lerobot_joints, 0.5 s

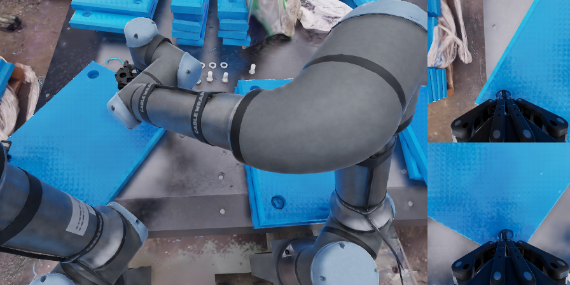R joints -43 -122 -93 -57 92 -40, 523 104 35, -4 0 -100, 100 -5 -4, 0. L joints -39 -100 -123 -48 92 54, 382 557 46, -4 1 -100, -5 -100 0, 0. Camera 61 6 753, 41 -9 -91, -10 -99 5
{"right_j1.pos": -42.7, "right_j2.pos": -121.6, "right_j3.pos": -93.3, "right_j4.pos": -56.9, "right_j5.pos": 91.8, "right_j6.pos": -39.8, "right_grip.pos": 0, "left_j1.pos": -38.8, "left_j2.pos": -100.0, "left_j3.pos": -123.3, "left_j4.pos": -47.7, "left_j5.pos": 92.1, "left_j6.pos": 53.9, "left_grip.pos": 0}

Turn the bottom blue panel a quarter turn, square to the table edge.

{"right_j1.pos": -40.9, "right_j2.pos": -116.6, "right_j3.pos": -100.7, "right_j4.pos": -54.4, "right_j5.pos": 92.1, "right_j6.pos": -38.1, "right_grip.pos": 0, "left_j1.pos": -41.5, "left_j2.pos": -103.2, "left_j3.pos": -119.1, "left_j4.pos": -48.8, "left_j5.pos": 91.9, "left_j6.pos": 51.3, "left_grip.pos": 0}
